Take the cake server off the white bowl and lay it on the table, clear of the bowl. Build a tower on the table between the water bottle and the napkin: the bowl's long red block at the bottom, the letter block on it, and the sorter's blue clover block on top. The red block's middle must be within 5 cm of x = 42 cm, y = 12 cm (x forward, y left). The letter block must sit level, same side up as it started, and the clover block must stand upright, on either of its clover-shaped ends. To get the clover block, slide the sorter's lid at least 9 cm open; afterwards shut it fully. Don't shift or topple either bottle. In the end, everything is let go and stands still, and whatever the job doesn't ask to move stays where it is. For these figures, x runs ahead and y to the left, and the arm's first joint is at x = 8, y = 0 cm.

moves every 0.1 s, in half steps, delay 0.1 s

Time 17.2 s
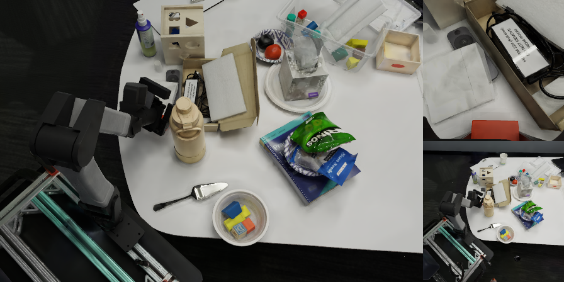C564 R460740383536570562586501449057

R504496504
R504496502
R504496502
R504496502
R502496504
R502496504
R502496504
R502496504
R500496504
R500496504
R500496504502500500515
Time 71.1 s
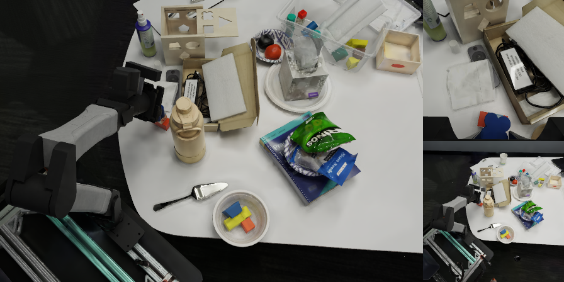C564 R459719380531569566592495462036

R505470514512502495490
R505470514512500495490
R503472510510500495490
R503480506506500495490
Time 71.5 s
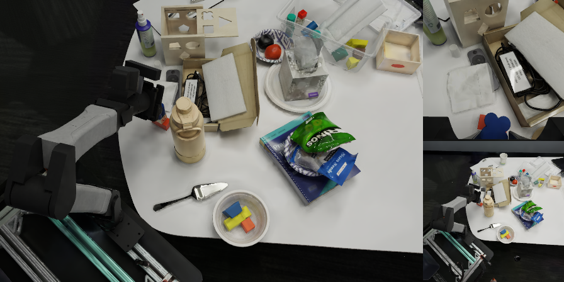C564 R459716381532566568592495461036

R503488506
R502494504
R502494504
R500494504
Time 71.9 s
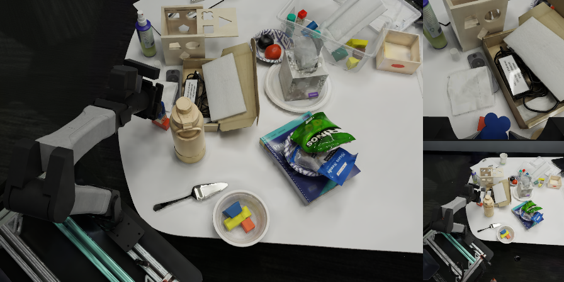C564 R459715381533565568592495461036

R500494504
R500494504
R500494504
R500494504
R500494504
R500496504
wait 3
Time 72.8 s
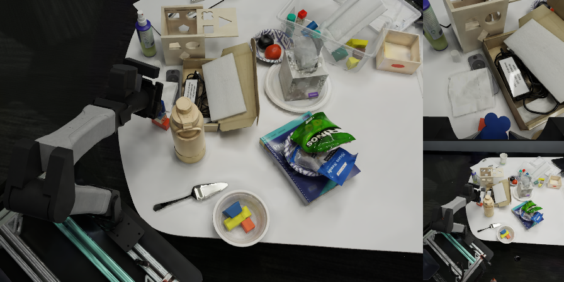C564 R459715382533565569592495461036

hold
R500512500
R500526498
R500534498
R497550486494500503490
R496558476488500503490
R493552473486500503490
